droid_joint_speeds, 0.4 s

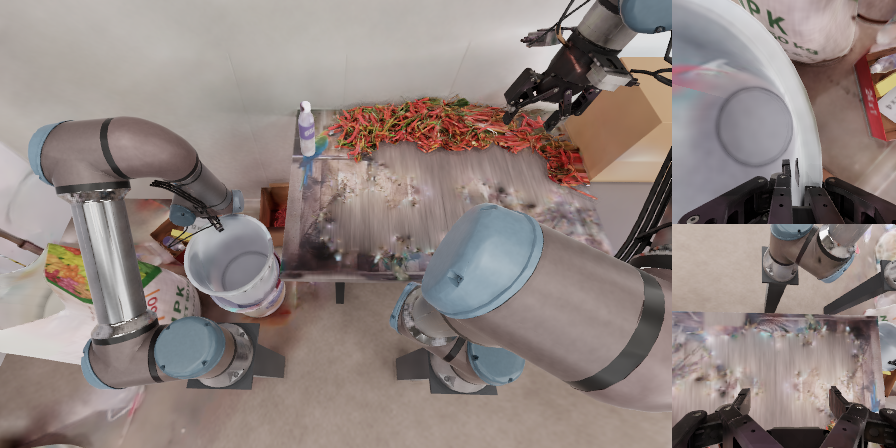R joints 59 -97 83 -67 -84 -30, 412 -367 1125, -8 17 -98, 2 99 16, 87. L joints 98 -36 111 -157 -93 60, 489 495 484, -12 -7 -99, 77 62 -14, 8. Camera -62 3 1590, 46 2 -89, 2 -100 -1

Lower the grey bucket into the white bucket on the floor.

[0.00, 0.00, 0.00, 0.00, 0.00, 0.00, 0.00, 0.00, 0.18, -0.05, -0.12, 0.00, 0.00, 1.00]
